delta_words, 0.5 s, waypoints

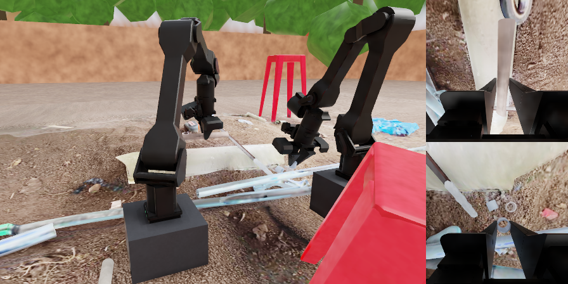R 270 306 871, -19 93 31, 93 7 36, 18. L -26 222 916, -2 98 21, -32 -21 93, 18. Camera 372, 0 26 97, 100 0 0

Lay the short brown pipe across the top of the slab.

R left 2 down 8 away 2 ccw 1 close 18 L down 6 tipaway 0 close 18
